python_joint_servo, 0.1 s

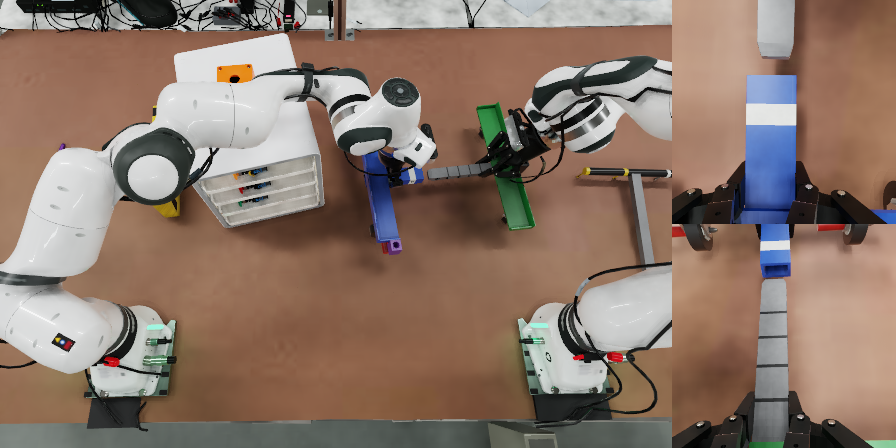R joints 2 10 4 -143 56 137 -137, 427 -376 74, -7 58 -81, 99 11 -1, 30. L joints -30 61 -46 -72 43 119 5, 400 -127 78, 0 -9 -100, -99 -13 1, 39. Camera -98 20 1039, 36 0 -93, -1 -100 -1
right.servo_j([0.033, 0.169, 0.074, -2.503, 0.983, 2.394, -2.394])
right.gripper.move(0.030)
left.servo_j([-0.516, 1.062, -0.801, -1.255, 0.752, 2.086, 0.095])
left.gripper.move(0.039)

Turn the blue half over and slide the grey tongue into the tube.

right.servo_j([0.021, 0.202, 0.077, -2.479, 1.028, 2.351, -2.443])
right.gripper.move(0.000)
left.gripper.move(0.000)
